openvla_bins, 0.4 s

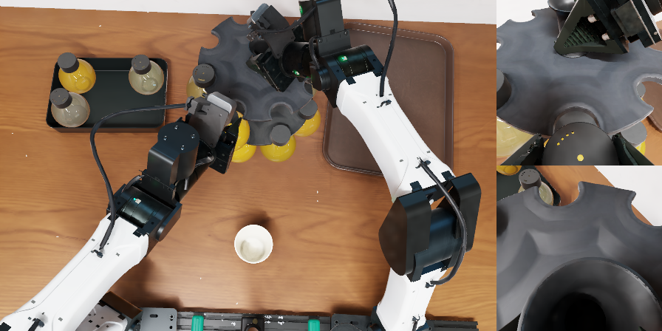R 20 -204 785, -61 -24 75, 60 -76 24, 39. L -37 -84 729, 44 -64 63, 87 47 -14, 42. Camera 905, 2 -33 -94

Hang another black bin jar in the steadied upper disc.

128 128 128 128 128 128 89 134 120 132 126 127 129 100
